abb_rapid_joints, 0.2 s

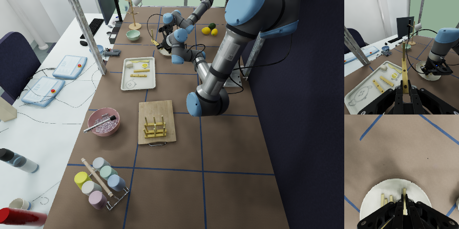R joints 37 -68 94 -77 117 -67, 444 -264 25, -3 3 -100, 77 63 -1, 9. L joints -29 -127 -98 -134 -89 -26, 495 -24 245, 47 -60 -64, -79 -62 0, 18. Camera 357 1109 1015, 3 -57 -82, -100 -4 -1
T_ROB_R: MoveAbsJ [37.0,-68.3,94.3,-77.0,116.9,-67.2], vmax, fine, tool0;
T_ROB_R: g_MoveTo 8.5;
T_ROB_L: MoveAbsJ [-29.2,-126.5,-98.4,-134.4,-89.5,-25.7], vmax, fine, tool0;
T_ROB_L: g_MoveTo 17.9;

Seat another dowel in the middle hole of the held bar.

T_ROB_R: MoveAbsJ [39.8,-69.1,100.8,-81.1,119.8,-66.7], vmax, fine, tool0;
T_ROB_R: g_MoveTo 0.0;
T_ROB_L: g_MoveTo 0.2;
